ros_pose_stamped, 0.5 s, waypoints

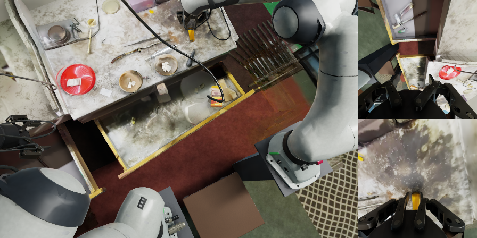R 674 -213 22, -5 9 -99, -33 -94 -7, 36. L 420 491 168, 2 -41 -91, 100 3 0, 88. Camera 68 143 1021, 23 -11 -97, -44 -90 0
right_pose: {position: {x: 0.6742, y: -0.2131, z: 0.0223}, orientation: {x: -0.984, y: 0.167, z: 0.034, w: 0.041}}
right_gripper: {position: 0.0361}
left_pose: {position: {x: 0.4195, y: 0.4913, z: 0.1679}, orientation: {x: 0.680, y: 0.703, z: -0.144, w: 0.150}}
left_gripper: {position: 0.0878}

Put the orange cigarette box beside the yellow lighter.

right_pose: {position: {x: 0.6692, y: -0.2165, z: 0.0453}, orientation: {x: -0.984, y: 0.168, z: 0.035, w: 0.040}}
right_gripper: {position: 0.0355}
left_pose: {position: {x: 0.4194, y: 0.4913, z: 0.1678}, orientation: {x: 0.680, y: 0.703, z: -0.144, w: 0.150}}
left_gripper: {position: 0.0874}
